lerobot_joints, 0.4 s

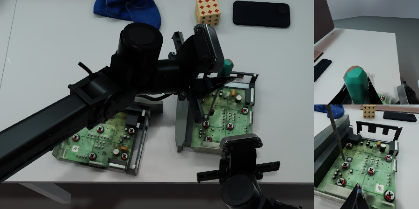R joints 58 68 9 27 46 25, 235 -142 56, 89 13 -44, 14 -99 -2, 0. L joints -45 95 78 -2 32 14, 304 -111 272, 19 -94 -28, -98 -20 1, 20. Camera 11 -2 847, 38 2 -93, 0 -100 -2
{"right_j1.pos": 58.4, "right_j2.pos": 67.8, "right_j3.pos": 8.7, "right_j4.pos": 26.7, "right_j5.pos": 45.6, "right_j6.pos": 24.7, "right_grip.pos": 0, "left_j1.pos": -44.8, "left_j2.pos": 95.1, "left_j3.pos": 78.1, "left_j4.pos": -2.3, "left_j5.pos": 31.5, "left_j6.pos": 14.3, "left_grip.pos": 23}

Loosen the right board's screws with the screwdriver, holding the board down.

{"right_j1.pos": 58.6, "right_j2.pos": 68.4, "right_j3.pos": 8.3, "right_j4.pos": 25.1, "right_j5.pos": 44.8, "right_j6.pos": 24.7, "right_grip.pos": 0, "left_j1.pos": -44.6, "left_j2.pos": 95.5, "left_j3.pos": 74.8, "left_j4.pos": 1.1, "left_j5.pos": 31.6, "left_j6.pos": 13.8, "left_grip.pos": 0}
